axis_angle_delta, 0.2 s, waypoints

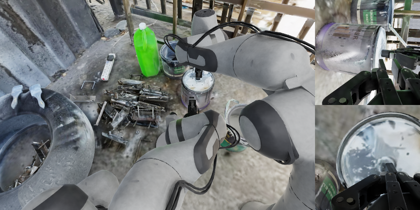R 598 -72 189, -4 0 -100, -100 6 4, 1. L 443 -37 221, 94 -1 -34, 34 0 94, 17. Camera 5 -1 935, 50 14 -86, 8 -99 -12

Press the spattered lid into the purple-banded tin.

right position: -0.6 -0.3 -3.4; rotation: -0.57 0.77 -0.29 1.2; gripper: 0.0
left position: -0.3 0.4 -0.2; rotation: 0.82 0.56 0.08 0.8
